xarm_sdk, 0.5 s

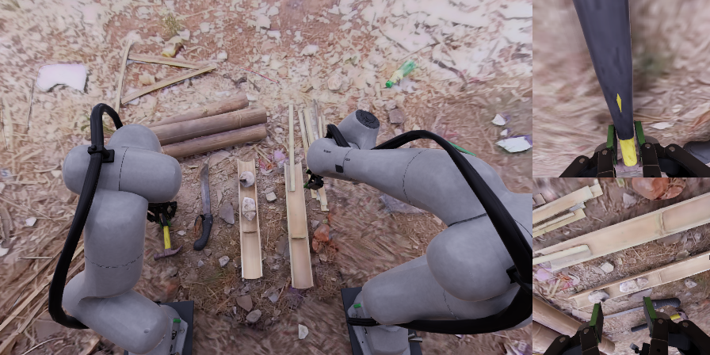R 399 -169 256, 8 33 -94, -97 26 0, 52. L 378 372 28, -42 -7 -90, 17 -99 -1, 25. Camera -157 2 1194, 52 -3 -85, -7 -100 -1
right.set_servo_cartesian([399.2, -169.5, 256.3, 179.8, 19.9, -105.0])
right.set_gripper_position(506)
left.set_servo_cartesian([378.2, 372.4, 27.8, -179.6, 25.3, 10.0])
left.set_gripper_position(243)

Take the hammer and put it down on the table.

right.set_servo_cartesian([399.3, -169.6, 256.1, 179.7, 19.8, -105.0])
right.set_gripper_position(502)
left.set_servo_cartesian([378.5, 372.3, 17.3, -180.2, 25.2, 9.8])
left.set_gripper_position(502)
